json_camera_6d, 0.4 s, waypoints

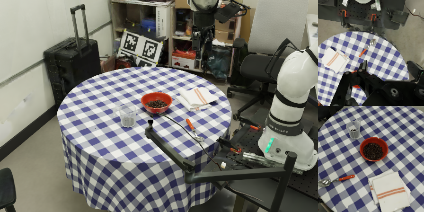R 164 -182 1066, 9 85 52, -52 49 -71, 84. Camera 855, 0 -84 -55
{"arm": {"position": [0.164, -0.182, 1.066], "rotation": [0.852, 0.206, -0.482, -0.516, 0.485, -0.706], "gripper": 0.084}}

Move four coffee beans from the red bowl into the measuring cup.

{"arm": {"position": [0.100, -0.149, 1.227], "rotation": [0.481, 0.430, -0.764, -0.875, 0.289, -0.388], "gripper": 0.084}}
